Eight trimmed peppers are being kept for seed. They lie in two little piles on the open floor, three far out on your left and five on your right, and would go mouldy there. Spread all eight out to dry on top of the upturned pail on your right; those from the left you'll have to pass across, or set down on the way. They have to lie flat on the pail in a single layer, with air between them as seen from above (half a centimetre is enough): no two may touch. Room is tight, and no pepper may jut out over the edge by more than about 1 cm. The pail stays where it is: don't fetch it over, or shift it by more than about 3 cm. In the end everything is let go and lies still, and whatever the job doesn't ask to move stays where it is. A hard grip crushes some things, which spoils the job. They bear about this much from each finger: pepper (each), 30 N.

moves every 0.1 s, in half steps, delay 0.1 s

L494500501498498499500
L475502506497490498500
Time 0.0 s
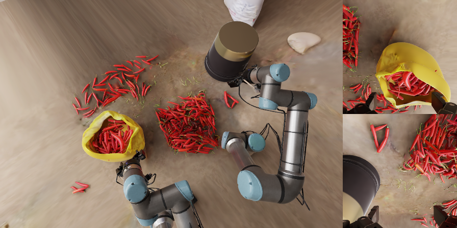C572 R587724378471587539421502439087 L445724268471587540422502438088

L444506511495480494500
L406512515491466488500
L362524514488454483500
L317542508487440478500
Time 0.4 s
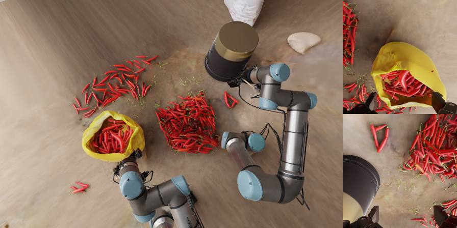C572 R587724378471587539421502439087 L439725268470589535427502432088

L272564494485430474500
L233592470486420469500
L283580470488436476500
L260604440488432473500
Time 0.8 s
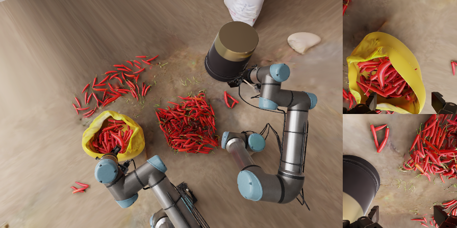C572 R587724378471587539421502439087 L415731269472593522448504415088

L243630406489426472500
L293610416492442477500
L274640378492434474500
L336608402494452481500
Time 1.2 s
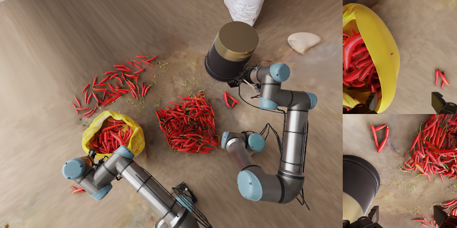C572 R587724378471587539421502439087 L386744260478597510474504403088

L313638366495444476500
L363608393498458483500
L342640354498448479500
L337666321498442476500
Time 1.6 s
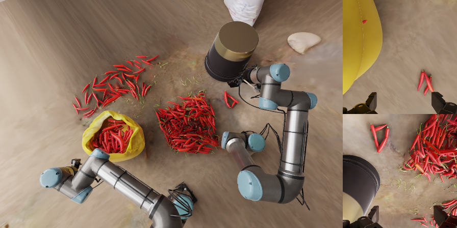C572 R587724378471587539421502439087 L365759247485599503496503400088

L368638349499452482500
L374654328500450480500
L389652327499454482500
L407644333500456483500
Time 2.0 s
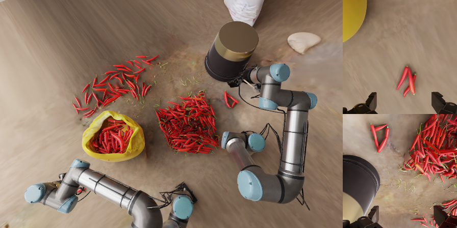C572 R587724378471587539421502439087 L348777227493600500517502402088

L429618362501466486500
L455582404500476490500
L473550442499486494500
L486526469500492497500
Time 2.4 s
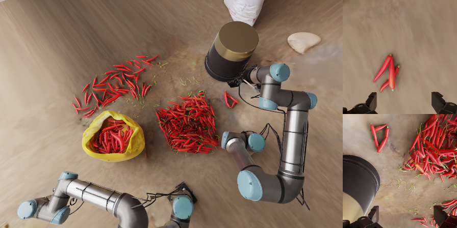C572 R587724378471587539421502439087 L339791210499600500532500405088

L492514487
L495506494
L497504498
hold
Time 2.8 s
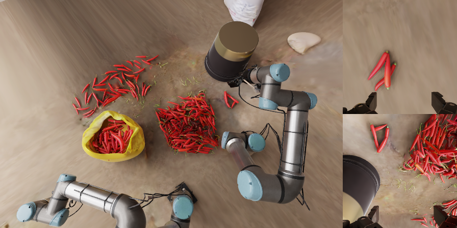C572 R587724378471587539421502439087 L338794208500600500534500406088

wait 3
R509518512
R533568542496496495500
R572640581494492491500
R614724608490486487500
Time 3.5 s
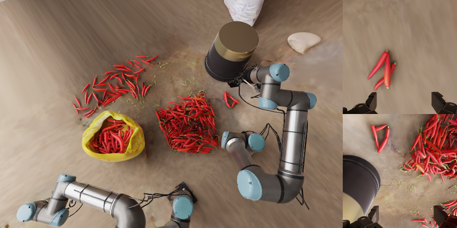C572 R589726379471587539421502438087 L337794208500600500535500406088

R602698591491488488500
R628752583487484488500
R595692553492488491500
R615740536489486492500
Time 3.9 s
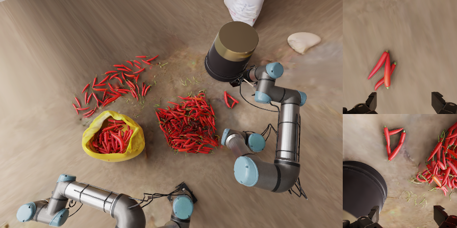C572 R601751391474590534425503434087 L337794208500600500535500406088

R587684520492488494500
R600724500489486494500
R601740475488484496500
R578694473490486497500
